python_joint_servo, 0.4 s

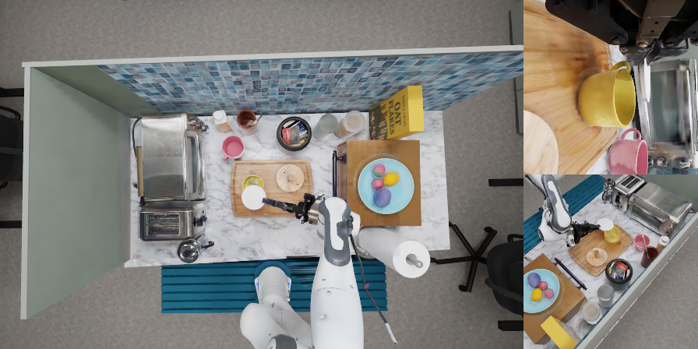R joints -21 8 -10 -143 63 105 -59, 422 22 153, 21 86 -47, 13 45 88, 7. Camera 509 24 1061, 4 2 -100, -3 -100 -2
arm.servo_j([-0.364, 0.135, -0.181, -2.497, 1.096, 1.836, -1.036])
arm.gripper.move(0.007)

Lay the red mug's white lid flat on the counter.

arm.servo_j([-0.476, 0.182, -0.292, -2.580, 0.805, 1.773, -1.287])
arm.gripper.move(0.000)
